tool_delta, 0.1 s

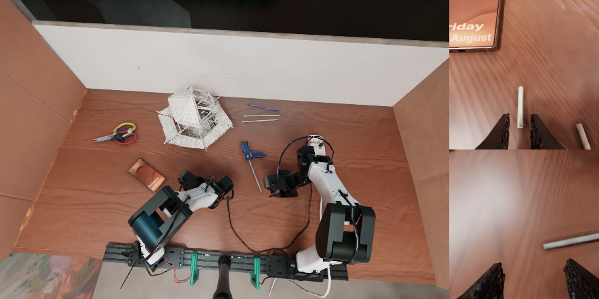R 186 828 190, -58 81 -11, -18 1 98, 45. L -161 879 226, -64 59 49, 62 1 79, 13. Camera 914, 0 92 40, 100 0 0

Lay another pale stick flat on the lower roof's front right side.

R500500500500500500501 L503499501500502500499
